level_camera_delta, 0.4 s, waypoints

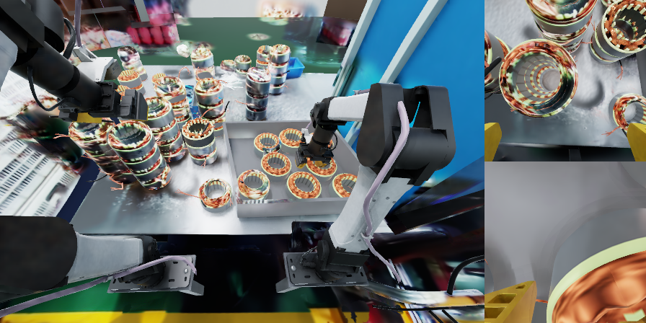R 256 518 412, -1 100 -2, 100 1 0, 51. L -283 247 336, -1 88 47, 100 -1 4, 94. Camera 567, 1 77 64, 100 -1 0

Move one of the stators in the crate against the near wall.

R501501499499500501495 L500500500
